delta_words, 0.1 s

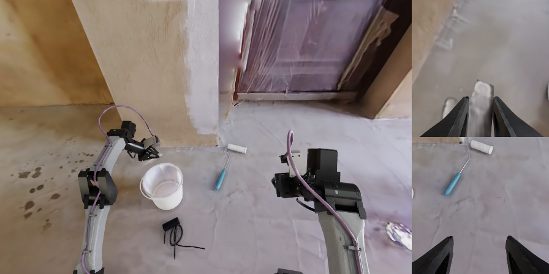R 238 566 340, -15 77 62, 99 8 14, 51. L -269 784 632, 63 75 20, 32 -1 -95, 23. Camera 878, -1 72 69, 100 2 0

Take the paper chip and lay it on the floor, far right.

R left 58 up 19 near 2 tipaway 14 ccw 11 tipleft 11 close 1 L left 10 up 76 near 28 tipaway 1 close 5
